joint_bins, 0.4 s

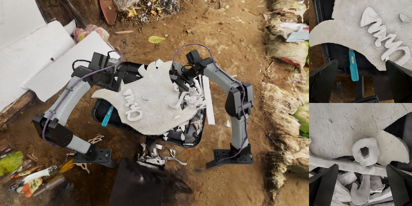R joints 27 126 111 -52 -26 -41, 416 -126 107, 11 56 -82, 96 -27 -5, 85. L joints -21 89 88 -58 -1 -1, 333 272 220, 49 -18 -85, -34 -94 0, 85. Camera -150 19 961, 46 3 -89, 1 -100 -2

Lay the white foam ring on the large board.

131 140 117 154 130 131 250 128 128 129 127 128 128 251
